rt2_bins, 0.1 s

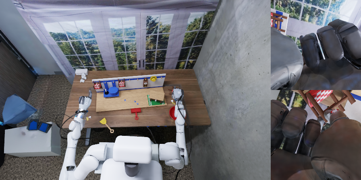R 628 -383 179, 61 -8 -79, -70 41 -59, 6, tips -50 -150 238, -48 -162 238, -21 -128 155, -1 -126 152, 16 -134 143. L 499 422 273, 76 51 -41, 60 -29 75, 92, tips -86 121 215, -87 229 213, -33 154 119, -11 157 116, 4 170 108. Camera -157 -15 1381, 55 0 -83, 1 -100 0

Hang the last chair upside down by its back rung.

0 129 134 130 132 127 129 255 128 128 128 128 128 128 128 128 128 128 128 128 128 128 128 128 128 128 128 128 128 0 128 128 128 128 128 128 128 128 128 128 128 128 128 128 128
